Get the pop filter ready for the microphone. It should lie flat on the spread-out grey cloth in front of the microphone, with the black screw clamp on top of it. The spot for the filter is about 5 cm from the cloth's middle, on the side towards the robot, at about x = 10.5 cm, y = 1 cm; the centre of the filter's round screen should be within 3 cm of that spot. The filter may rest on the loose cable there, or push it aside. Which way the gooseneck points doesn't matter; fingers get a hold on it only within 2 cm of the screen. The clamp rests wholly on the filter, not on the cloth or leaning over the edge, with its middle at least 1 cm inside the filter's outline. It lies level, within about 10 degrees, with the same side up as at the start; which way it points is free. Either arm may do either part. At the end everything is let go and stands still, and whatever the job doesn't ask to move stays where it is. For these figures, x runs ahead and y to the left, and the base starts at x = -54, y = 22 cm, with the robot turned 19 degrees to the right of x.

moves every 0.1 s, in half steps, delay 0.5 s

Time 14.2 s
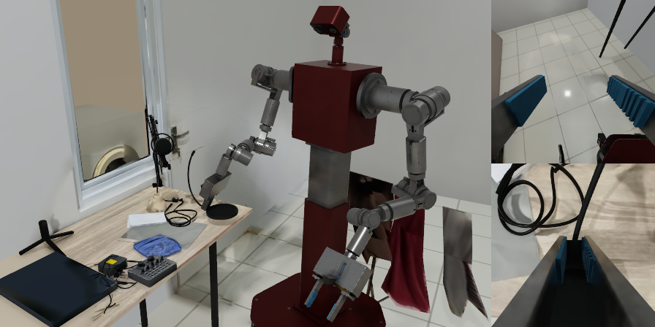C520 R457704667463591517541500591018e509644712 L553703502446570453437504578075e647647575 E500554

R399478450499460504490e429442482
R400470464498470506490e440444484
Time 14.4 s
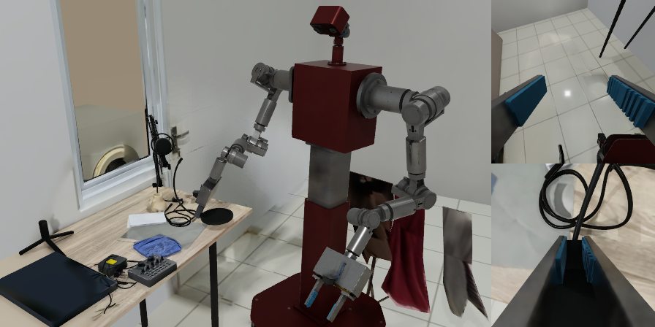C520 R450705654461592507516499599018e500640709 L553703502446570453437504578075e647647575 E500554

R408466476496480507490e454452490
R428470487496486507490e465462495
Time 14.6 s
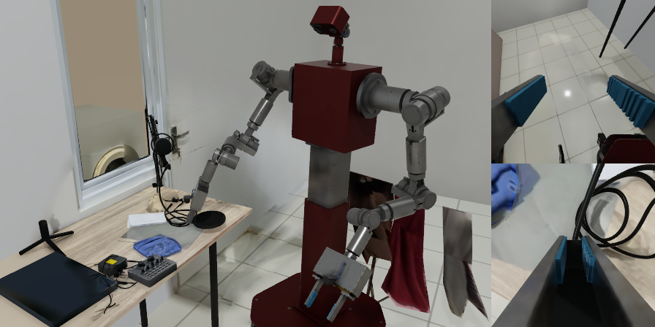C520 R441706644461592498492499600018e491635706 L553703502446570453437504578075e647647575 E500554

R457480493498492506490e480478499
R484492497e494492498
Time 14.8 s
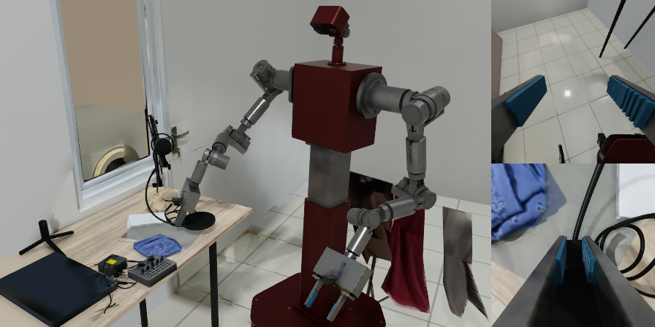C520 R431705637461592491475499597018e483629704 L553703502446570453437504578075e647647575 E500554

R496498499
hold
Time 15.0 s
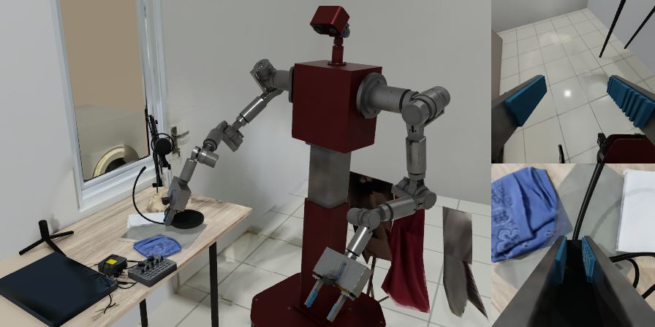C520 R421702634461591486465499594018e477624703 L553703502446570453437504578075e647647575 E500554

hold
hold
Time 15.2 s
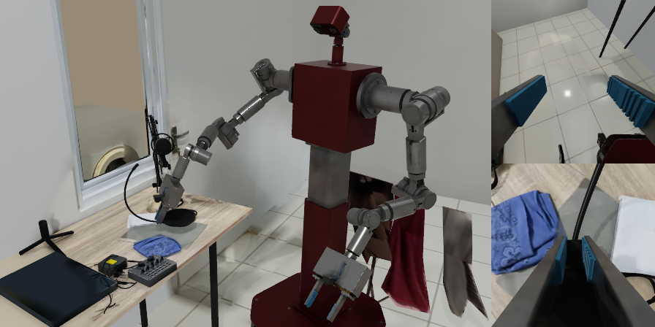C520 R414699633459590483461499592018e474621702 L553703502446570453437504578075e647647575 E500554

hold
R500512500
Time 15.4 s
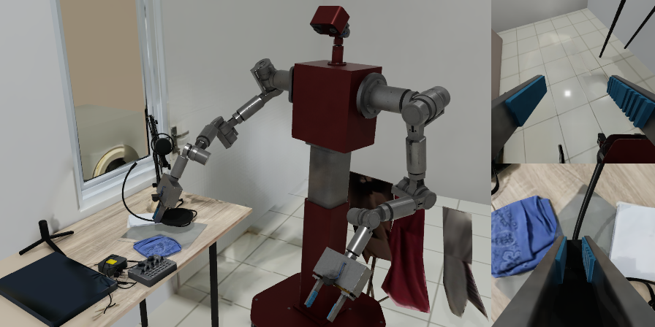C520 R413699633458589483460499592018e473620702 L553703502446570453437504578075e647647575 E500554

R500524500
R501528498
R501528498
R501528498
R501528498
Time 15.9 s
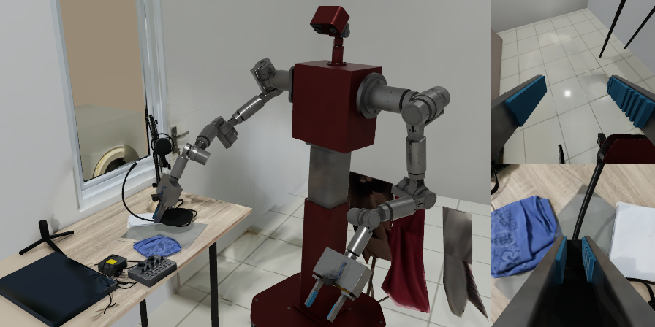C520 R412699633458589483461499592018e473620702 L553703502446570453437504578075e647647575 E500554

R501528498
R501520498
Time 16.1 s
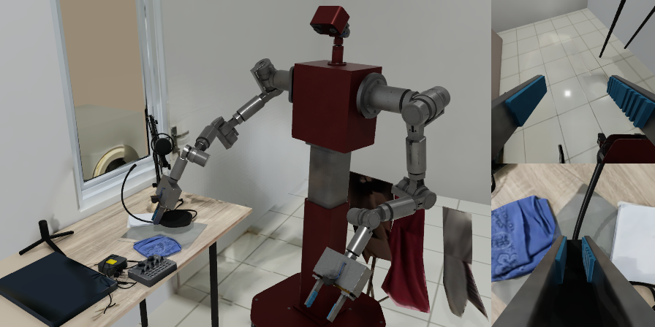C520 R412701633458589483461499592018e474620701 L553703502446570453437504578075e647647575 E500554

R501514498
R500514500
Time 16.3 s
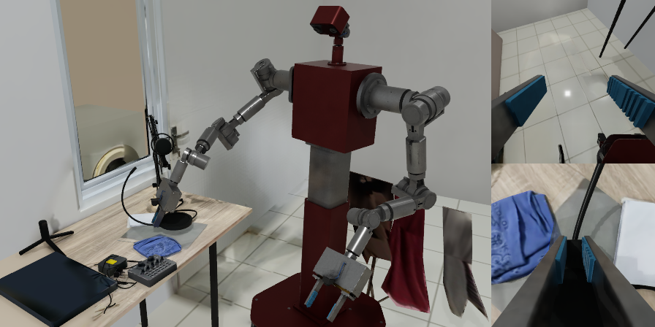C520 R412704632458589483461499592018e475621700 L553703502446570453437504578075e647647575 E500554

R500508500500502500521
R500502500500502500521
